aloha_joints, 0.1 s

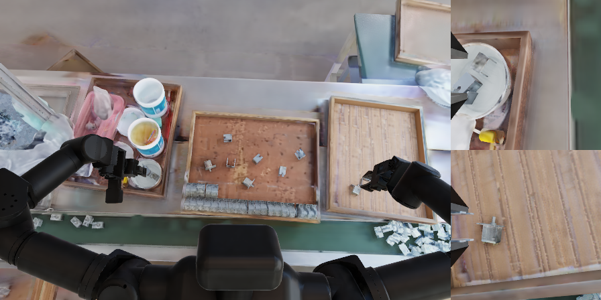R joints 50 -111 -11 -93 140 -11 -40, 373 -490 106, 6 16 -99, -96 29 -1, 30. L joints 66 108 42 -98 -49 -48 -23, 365 354 119, 10 -20 -98, -1 98 -20, 38. Camera 47 19 1227, 36 2 -93, 5 -100 0
[1.154, 1.894, 0.737, -1.715, -0.853, -0.831, -0.397, 0.35, 0.869, -1.933, -0.185, -1.623, 2.446, -0.190, -0.701, 0.28]

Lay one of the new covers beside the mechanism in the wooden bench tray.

[1.154, 1.894, 0.737, -1.715, -0.853, -0.831, -0.397, 0.36, 0.996, -1.914, -0.183, -1.445, 2.527, 0.043, -0.715, 0.00]
